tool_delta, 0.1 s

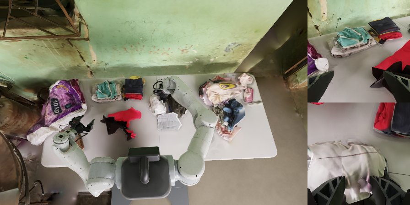R 38 1194 519, -31 95 1, -19 -7 98, 33. L -459 1130 331, 28 61 74, 94 1 -35, 80. Camera 1321, 0 93 37, 100 1 0

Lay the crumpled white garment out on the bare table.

R505494471500500500467
